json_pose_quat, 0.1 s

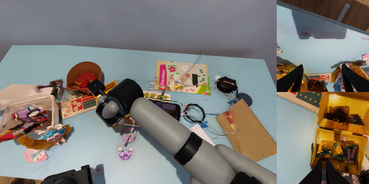R 489 133 77, 25 25 -94, 70 -71 0, 6. L 287 215 100, 34 8 -94, -25 97 0, 58. Camera 277 49 597, 49 -2 -87, -2 -100 1
{"right": {"position": [0.489, 0.133, 0.077], "rotation": [0.069, -0.910, -0.375, -0.165], "gripper": 0.006}, "left": {"position": [0.287, 0.215, 0.100], "rotation": [0.174, -0.122, 0.977, 0.020], "gripper": 0.058}}

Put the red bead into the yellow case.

{"right": {"position": [0.489, 0.131, 0.076], "rotation": [0.067, -0.911, -0.373, -0.162], "gripper": 0.002}, "left": {"position": [0.287, 0.215, 0.099], "gripper": 0.059}}
